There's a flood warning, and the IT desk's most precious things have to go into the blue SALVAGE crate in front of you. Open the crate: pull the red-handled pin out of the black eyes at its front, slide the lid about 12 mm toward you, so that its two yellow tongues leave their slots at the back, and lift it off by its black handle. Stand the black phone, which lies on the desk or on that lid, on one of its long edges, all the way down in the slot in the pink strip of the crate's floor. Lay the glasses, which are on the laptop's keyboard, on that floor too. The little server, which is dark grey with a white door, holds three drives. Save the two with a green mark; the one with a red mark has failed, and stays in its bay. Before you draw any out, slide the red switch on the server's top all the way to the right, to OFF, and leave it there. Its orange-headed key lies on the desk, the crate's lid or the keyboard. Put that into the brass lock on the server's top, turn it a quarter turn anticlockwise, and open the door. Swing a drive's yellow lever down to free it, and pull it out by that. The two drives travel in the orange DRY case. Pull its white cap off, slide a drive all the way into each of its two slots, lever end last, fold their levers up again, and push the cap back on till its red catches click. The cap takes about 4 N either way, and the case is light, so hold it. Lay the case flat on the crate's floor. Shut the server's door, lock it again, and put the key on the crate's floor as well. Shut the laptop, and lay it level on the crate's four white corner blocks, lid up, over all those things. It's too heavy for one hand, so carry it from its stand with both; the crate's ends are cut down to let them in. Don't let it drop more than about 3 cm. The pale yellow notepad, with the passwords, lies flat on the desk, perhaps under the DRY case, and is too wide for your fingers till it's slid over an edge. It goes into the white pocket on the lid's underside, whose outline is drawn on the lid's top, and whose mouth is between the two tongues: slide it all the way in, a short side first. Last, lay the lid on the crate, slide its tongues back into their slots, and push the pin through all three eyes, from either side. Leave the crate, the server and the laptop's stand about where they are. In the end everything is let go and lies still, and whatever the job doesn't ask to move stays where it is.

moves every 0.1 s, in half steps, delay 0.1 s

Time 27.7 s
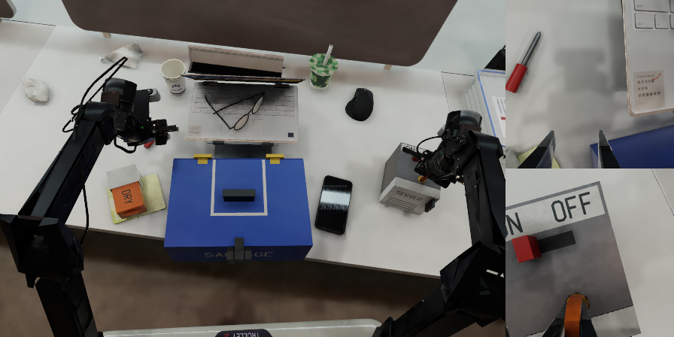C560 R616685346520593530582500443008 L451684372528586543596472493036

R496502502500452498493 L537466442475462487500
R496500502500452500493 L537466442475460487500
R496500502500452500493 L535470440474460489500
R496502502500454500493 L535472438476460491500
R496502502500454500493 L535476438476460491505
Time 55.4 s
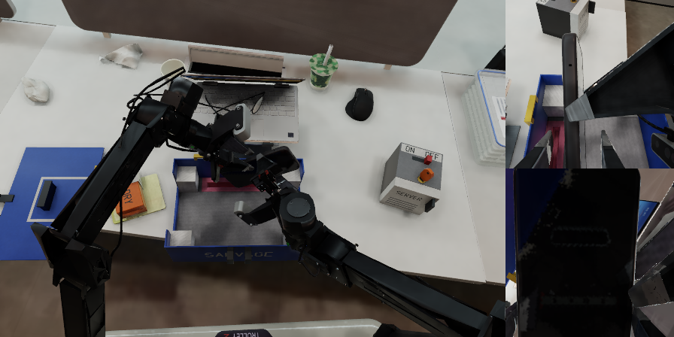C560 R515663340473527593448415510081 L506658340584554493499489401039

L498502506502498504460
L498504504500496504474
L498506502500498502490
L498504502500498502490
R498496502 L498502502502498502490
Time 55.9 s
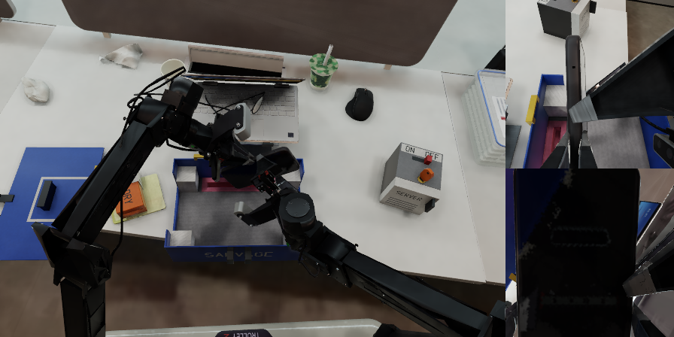C560 R515664340474527592448415510081 L507658340584554493499489401011

R498496502 L498502502
R498496500
R500496500
hold
hold
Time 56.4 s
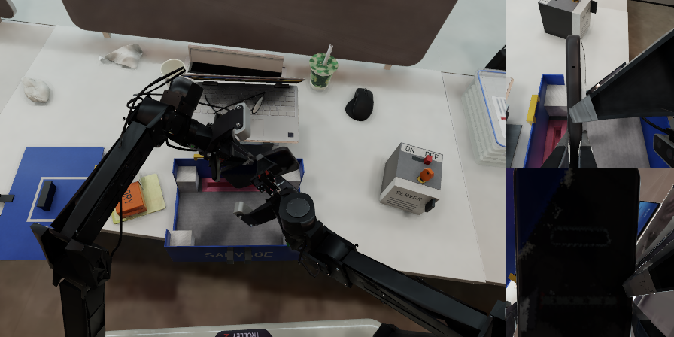C560 R515663340473527592448415510081 L506658340584554494500489401011

L498502502
hold
L498502502
L498504502
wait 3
R500498500500500502514
R500498502500500502508
R498498500500500502507
hold
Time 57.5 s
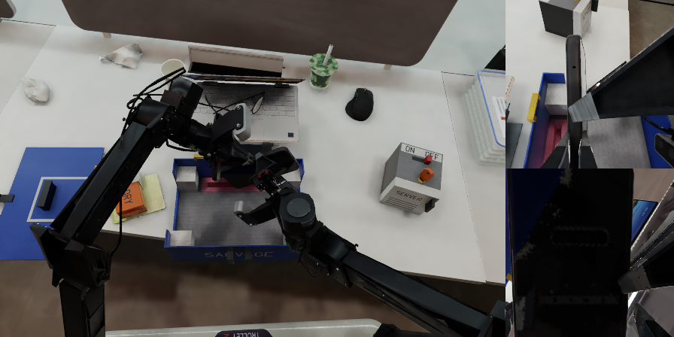C560 R515663340473526593449414510088 L506658340583555494500489401011

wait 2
R507498478
R514492457
R523492445498502502500
R523498443494504504500 L500500506
R540532464484518505495 L510482494498504490490
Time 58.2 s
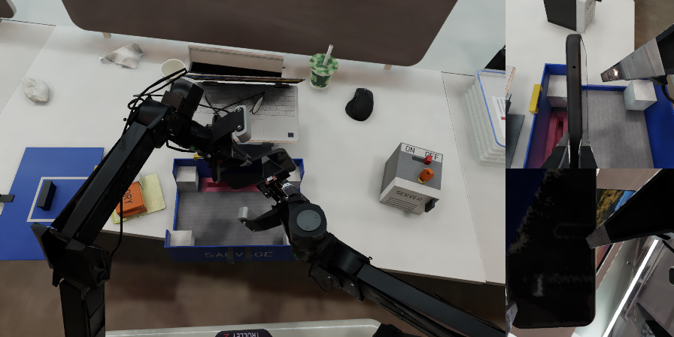C560 R518655333473521594454411507088 L505661341580559497504489401011

R553560484476528507495 L515472487499508488490
R560564495473532511492 L508494496502508502490
R562560493473532513495 L498522508505506518490
R564556493473534515493 L487552517506502534490
R562554495473534515495 L479562523508498540490
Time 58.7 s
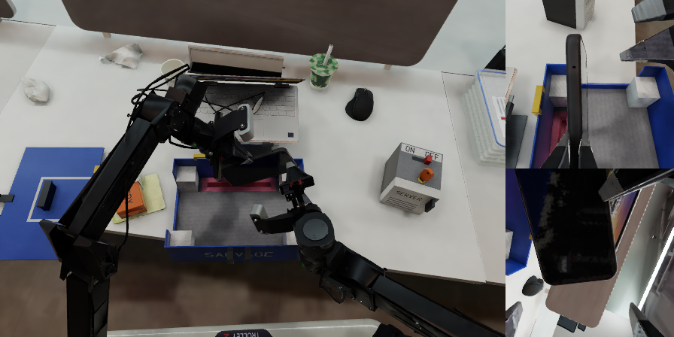C560 R529658330490527596472407523079 L505662343577563496501492400011

R562552495473534517493 L477560523510500541490
R562552493473534517495 L479556523510500541490
R562552491473534517493 L477558523510500541490
R565552489473534515495 L477558523508500542490
R565552489473534515493 L479566517507500532490
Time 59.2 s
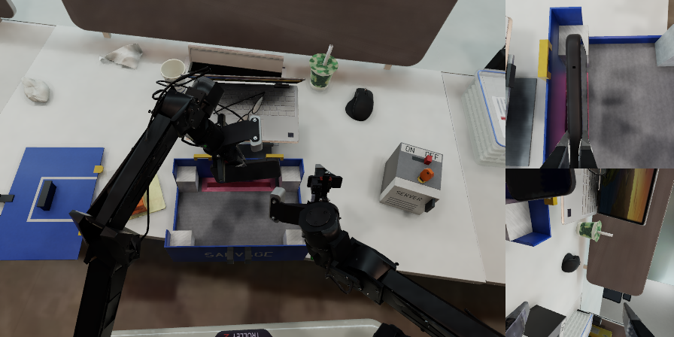C560 R542661331508538592500408538068 L502675348556583501501500400011

R565550489473534515495 L482576509503498524490
R563550487471534517493 L488546507505498512490
R561552485471532519495 L495504514510498504490
R561552485471532519493 L498484510508500500490
R561552483471532519495 L496488504
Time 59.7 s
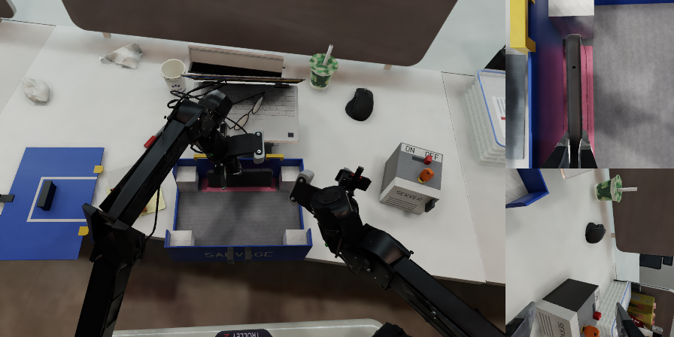C560 R556664331524551583529415544058 L500687350545589502501501400011

R559550483469532519493 L494496500
R559552481469532519495 L492498500
R559552481469532521493 L494498500
R557550479469532521495 L496496502
R555548476469532521493 L498496502
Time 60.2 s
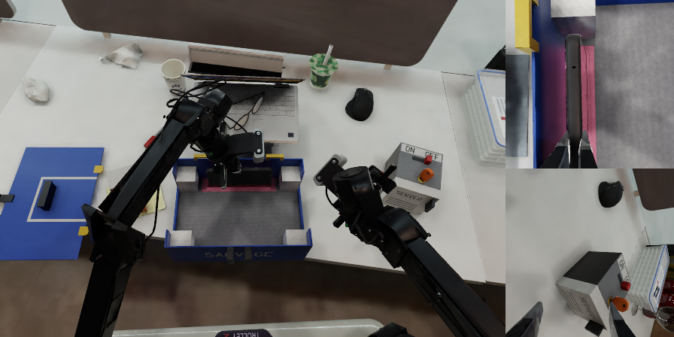C560 R570668332533565569557428541048 L500686350545589502501502400011

R555548474469532523495 L498496500
R555548474469532523492
R553548474469530525494
R551548472467530525493
R551546470467532527495
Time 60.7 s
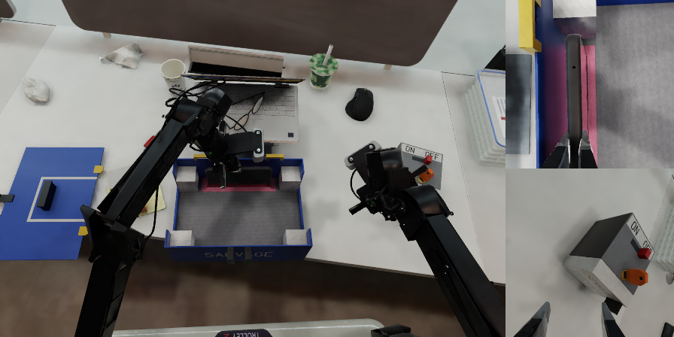C560 R583671332535578552578446530037 L499685350545589503501503400011

R549546470467532527493
R547546468469532529495
R543546468469532529495
R543544468469532531500
R542542468469532531500
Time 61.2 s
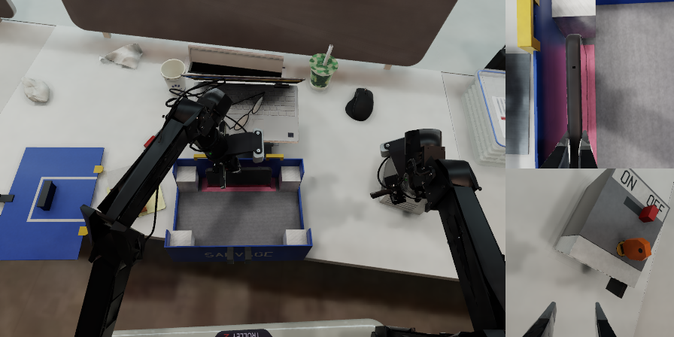C560 R597675332530589534593465511028 L499686350544590503501503400011

R540542466469532531500
R538540466468532533500
R536540466468532535500
R514534465473520525500
R506532464475518525500
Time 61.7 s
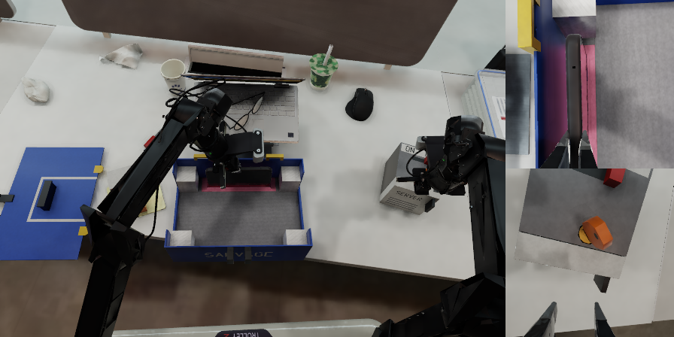C560 R611678332519597518598483489027 L499686350544590503501503400011

R507528468475518525500
R516530467475520525500
R498526466477512521500
R491524468479510519500
R493522470481510519500
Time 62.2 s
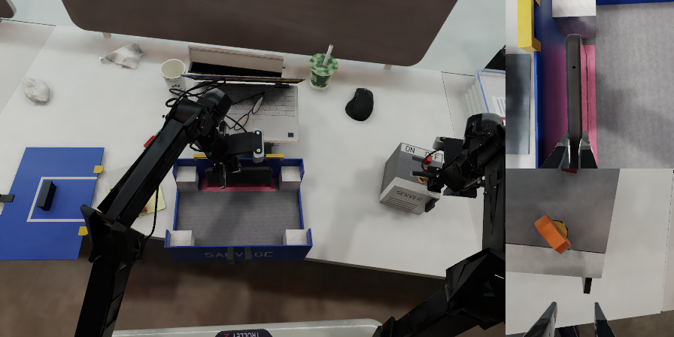C560 R617680332512599511597491477027 L499686350544590503501503400011

R493524470479510521500
R495524468479510521500
R491524468479510519500
R491522468481510519500
R489520469481508519500
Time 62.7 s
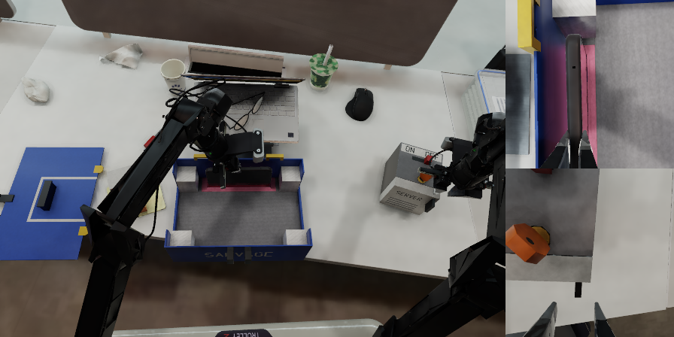C560 R620681332506600507595496470027 L499686350544590503501503400011

R483518469483506517500
R477518469483502515500
R475518471483500513500
R477516471483500513500
R477516471485500513500
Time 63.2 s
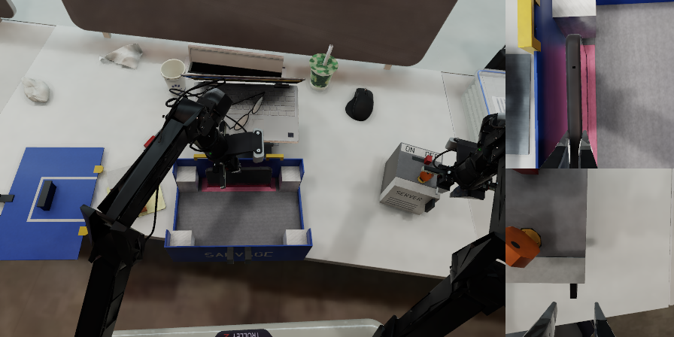C560 R621681331504600506594498467027 L499686350544590503501503400011

R477518471485500513500
R481514477488500509500
R491508486492500506500
R494504492
R496502496
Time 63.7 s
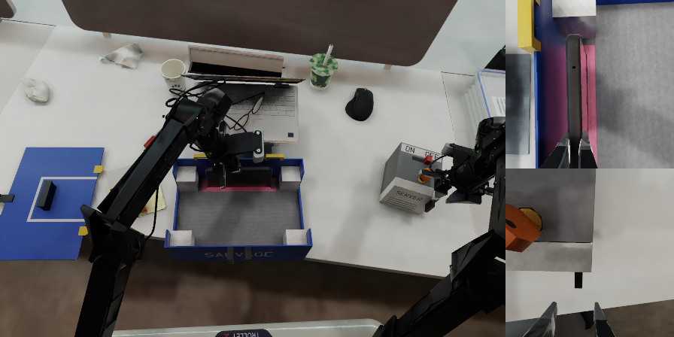C560 R619683328499600500594501467027 L499686350544590503501503400011

hold
hold
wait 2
R500514500 L500512502
R502526502 L500522502
R504536508 L500516502
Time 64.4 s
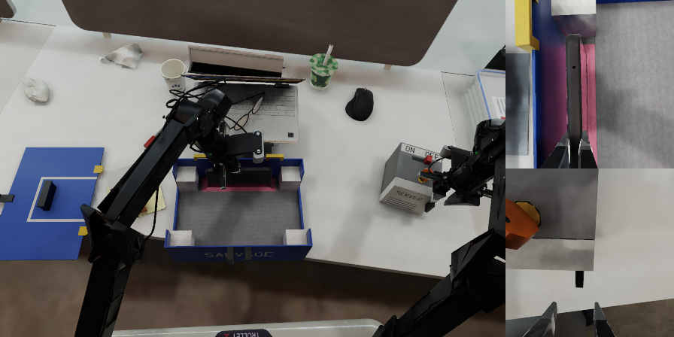C560 R618685327498600498594501467027 L499687350544590502501502400011

R505540512
R506526510
R506524510 L500504500
R504524510 L500508500
R504526508 L502510500
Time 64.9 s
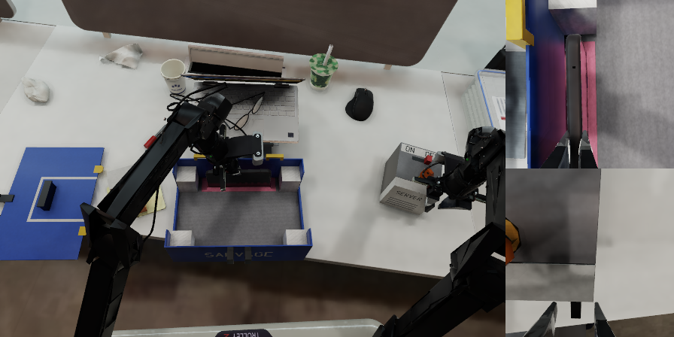C560 R619693328498600498594501467027 L499689350544590503501503400011

R504518508 L500510498
R504508506 L500512498
R502502504 L502512498
L502512498
R502500504502500498488 L502514498
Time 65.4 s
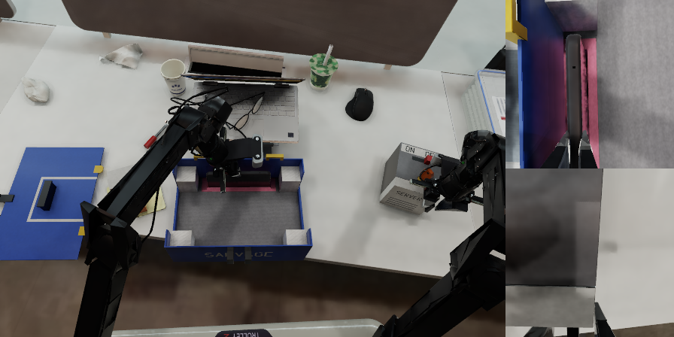C560 R619696329498600498594501467027 L499692350544590503500503400011

R502498504502500498488 L502514498
R502498502502500498494 L502512498
R502498502502500498491 L502506498
R502498502500500500492
R502496502
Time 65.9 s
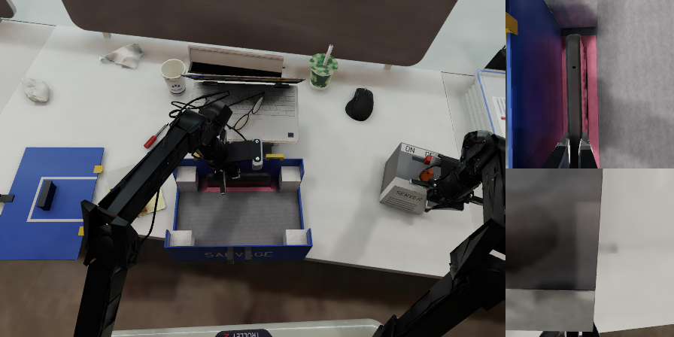C560 R619696329499600499594501467009 L499694350544590503500504400011

hold
hold
hold
R500498500502500500494
R500498500502500498494
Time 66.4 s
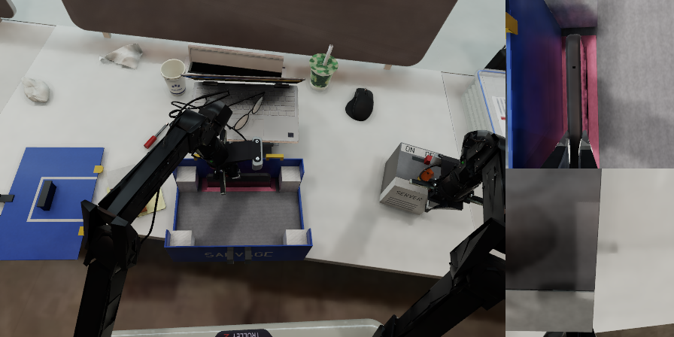C560 R619696329498600498594501467007 L499694350544590503500504400011

R500498500502500498494
hold
hold
hold
hold
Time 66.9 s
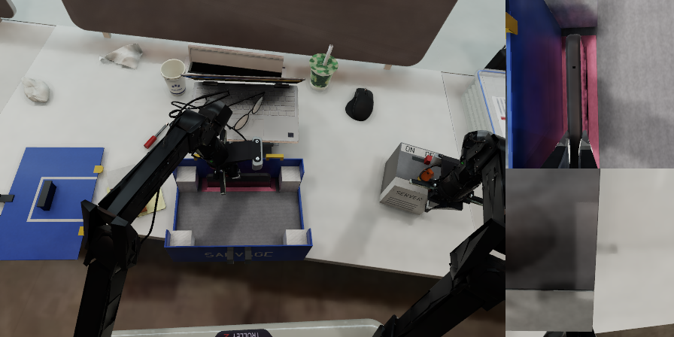C560 R619696329499600499594501466007 L499694350544590503500504400011

hold
hold
R488498489500516500494 L502500500500500500514
R477498479500532500494 L502500500500500500509
R471500475498542502494 L500502500500500500506
R467500474498546502494 L492504510
